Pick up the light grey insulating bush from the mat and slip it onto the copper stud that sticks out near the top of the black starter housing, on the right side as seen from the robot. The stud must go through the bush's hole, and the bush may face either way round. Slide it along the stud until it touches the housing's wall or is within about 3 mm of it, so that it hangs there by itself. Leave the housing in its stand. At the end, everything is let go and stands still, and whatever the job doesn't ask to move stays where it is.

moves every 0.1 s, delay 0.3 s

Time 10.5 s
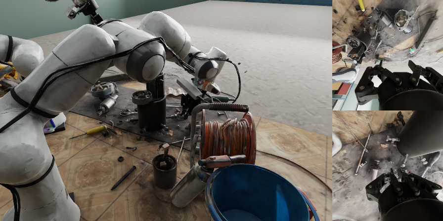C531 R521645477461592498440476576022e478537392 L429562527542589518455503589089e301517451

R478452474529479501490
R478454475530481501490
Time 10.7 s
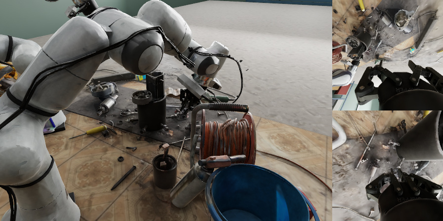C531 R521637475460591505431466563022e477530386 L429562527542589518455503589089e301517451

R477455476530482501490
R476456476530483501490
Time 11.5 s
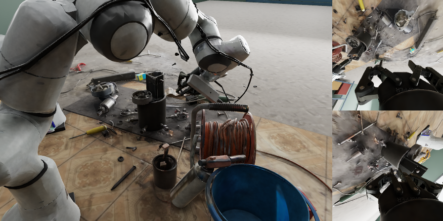C531 R514607467443569544422438496022e474513362 L429562527542589518455503589089e301517451

R476481493520490500490
R478487496517491500490
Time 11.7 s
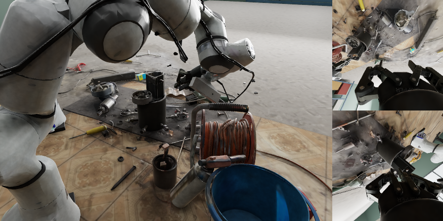C531 R512600465438560550424439479022e474512357 L429562527542589518455503589089e301517451

R480494498512493500490
R482498500510495501490
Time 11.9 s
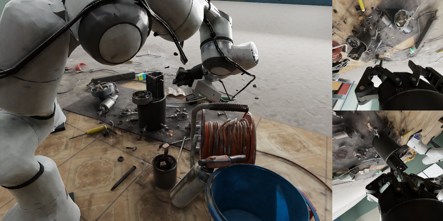C531 R510595464434552554426442465022e474511355 L429562527542589518455503589089e301517451

R485501501506497502490
R487503500504498502490
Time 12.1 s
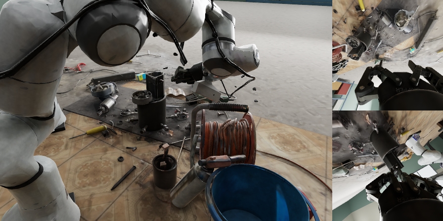C531 R509592463432547555428447456022e474511353 L429562527542589518455503589089e301517451

R488504499502498502490
R489503499
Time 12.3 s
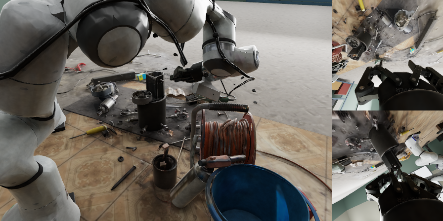C531 R508591464430545556429449452022e474511353 L429562527542589518455503589089e301517451

R490503499
R492503499
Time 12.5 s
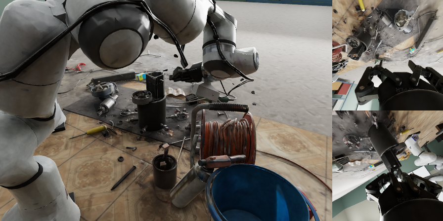C531 R507591464429543556430450449022e475512353 L429562527542589518455503589089e301517451

R492503499
R494503498
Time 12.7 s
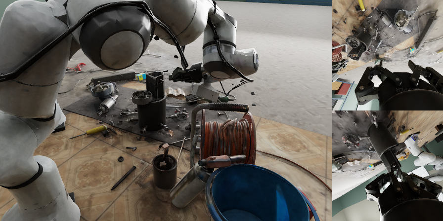C531 R507591464429542556430450448022e475512353 L429562527542589518455503589089e301517451

R496503499
R498502499
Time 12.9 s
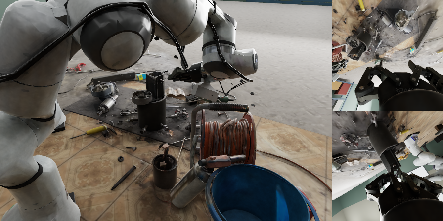C531 R506591464428542556431450448022e475512352 L429562527542589518455503589089e301517451

hold
hold
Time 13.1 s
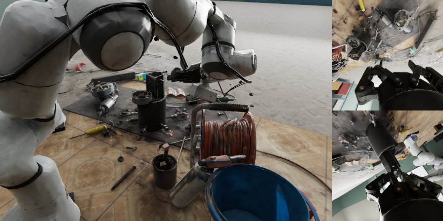C531 R505591464428541555431450448022e475512352 L429562527542589518455503589089e301517451

hold
hold
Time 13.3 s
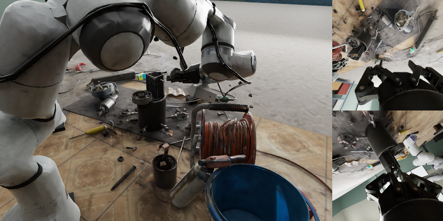C531 R504591464427541555432449448022e475512352 L429562527542589518455503589089e301517451

R500502501
R498504500
R494508500
R491511500
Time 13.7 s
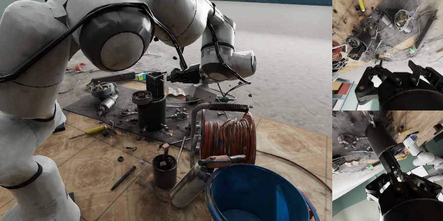C531 R504592464428541555431449448022e475512352 L429562527542589518455503589089e301517451

R489513500
R488514500
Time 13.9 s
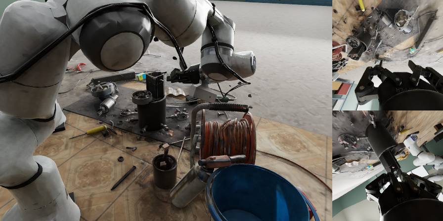C531 R504592464428541556431449448022e475512352 L429562527542589518455503589089e301517451

R489511501
R491508502
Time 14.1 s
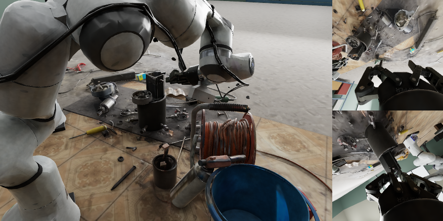C531 R503594464428541556431448449022e475512352 L429562527542589518455503589089e301517451

R493504503
R495501504
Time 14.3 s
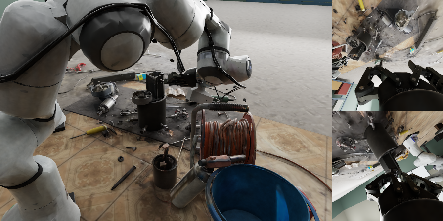C531 R502595464428541556431448449022e475512352 L429562527542589518455503589089e301517451

R497500503
R498500502
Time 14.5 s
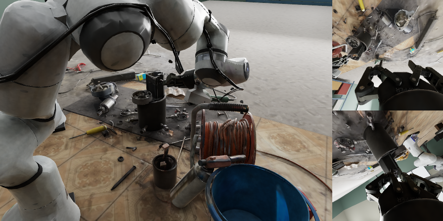C531 R500597464428541556431448449022e475512352 L429562527542589518455503589089e301517451

hold
hold
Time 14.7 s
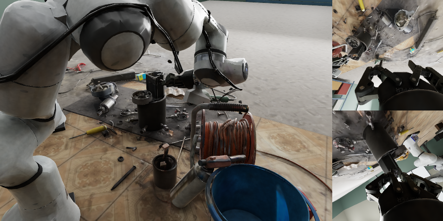C531 R499597465428541556431448449022e475512352 L429562527542589518455503589089e301517451

hold
hold
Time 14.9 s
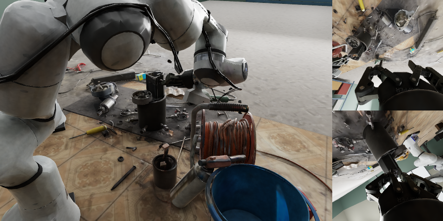C531 R499597465428541556431448449022e475512352 L429562527542589518455503589089e301517451

hold
R500501498
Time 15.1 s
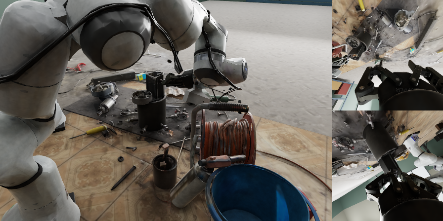C531 R499597465428541556431449449022e475512352 L429562527542589518455503589089e301517451

R501501498
R501501498
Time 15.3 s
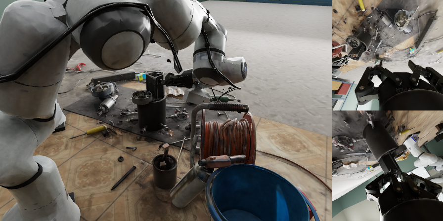C531 R499597466428541556431449448022e475512352 L429562527542589518455503589089e301517451

hold
hold
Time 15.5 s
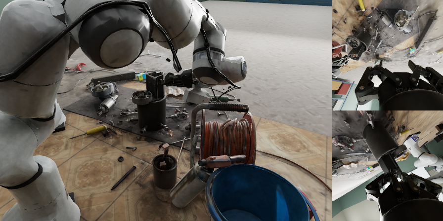C531 R499597465428542556431449448022e474511353 L429562527542589518455503589089e301517451

hold
hold
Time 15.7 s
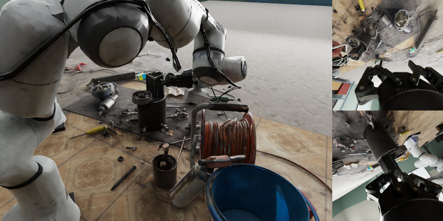C531 R499597465428542556430450449022e474511353 L429562527542589518455503589089e301517451

R499500501
hold
R499500502
R499500502
R499500503
R499500503
R499500503
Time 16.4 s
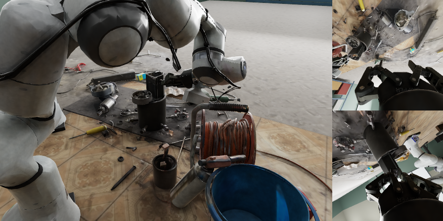C531 R499597465428542555431449449022e474511353 L429562527542589518455503589089e301517451

R499500503
R499500504
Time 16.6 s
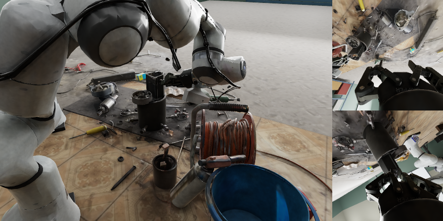C531 R498597466428542555431449449022e474511353 L429562527542589518455503589089e301517451

R498501504
R497501506
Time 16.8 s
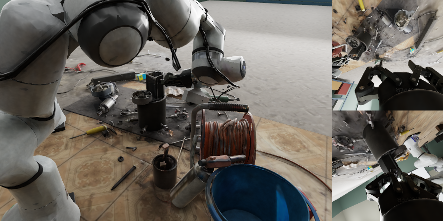C531 R498597466428542555431449448022e474511353 L429562527542589518455503589089e301517451

R496501507
R495500507
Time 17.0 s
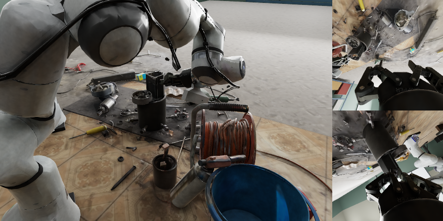C531 R498597466428542555431449448022e474511353 L429562527542589518455503589089e301517451

R496500507
R496500506
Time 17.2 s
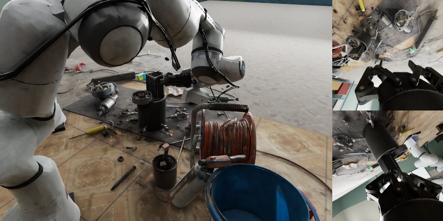C531 R498597467428542555431450448022e474511354 L429562527542589518455503589089e301517451

R497500506
R497500505
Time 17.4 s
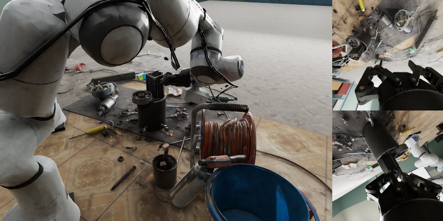C531 R497597468428542555431450448022e474511354 L429562527542589518455503589089e301517451

R498500504
R498500504
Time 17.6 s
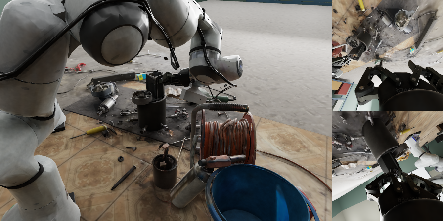C531 R496597468428542555431450448022e474511354 L429562527542589518455503589089e301517451

R499500503
R499500503
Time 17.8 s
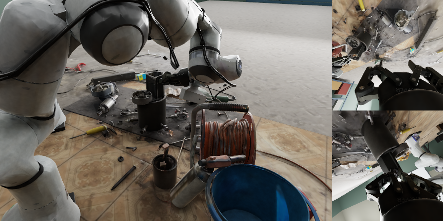C531 R496597469428542555431450448022e474511355 L429562527542589518455503589089e301517451

R500500502
hold
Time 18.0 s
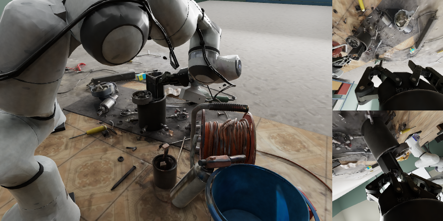C531 R496597469428542555431450448022e474511355 L429562527542589518455503589089e301517451

hold
hold
hold
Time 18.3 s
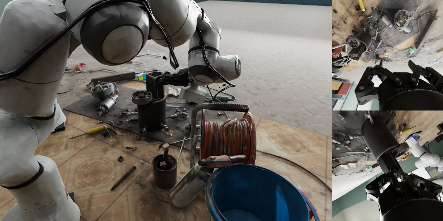C531 R496597470428542555431450448022e474511355 L429562527542589518455503589089e301517451

hold
hold
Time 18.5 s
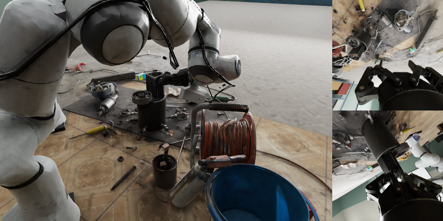C531 R496598470428542555431450448022e474511355 L429562527542589518455503589089e301517451

hold
R500499500501501500514
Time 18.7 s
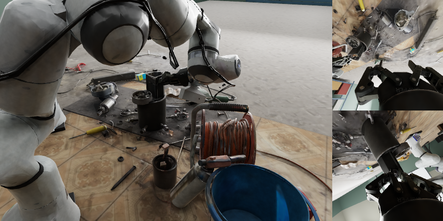C531 R496598470428542555431450448022e474511355 L429562527542589518455503589089e301517451

R500499500501500500509
R500499500501500500509
R500500499
